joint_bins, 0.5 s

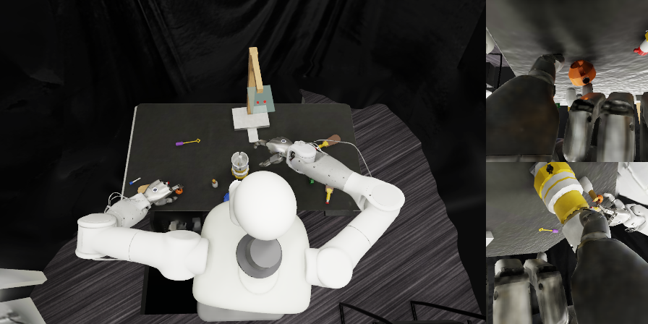R joints 90 -46 -22 99 -74 1 -5, 442 -6 173, -17 53 -83, -94 -34 -3, 74, tips -52 -59 203, -49 -145 202, -17 -80 100, 3 -81 93, 21 -87 83. L joints 24 -78 3 80 -114 -59 20, 277 378 21, 26 -37 -89, 82 -40 41, 43, tips -38 77 199, -37 130 200, -13 80 100, 8 81 93, 26 87 83. Camera 1 43 1275, 35 2 -94, 9 -100 1

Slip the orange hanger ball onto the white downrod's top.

128 128 128 128 128 128 128 210 128 128 128 128 128 128 128 128 128 128 128 128 128 128 128 126 107 127 153 122 127 119 123 128 128 128 128 128 128 128 128 128 128 128 128 128 128 128
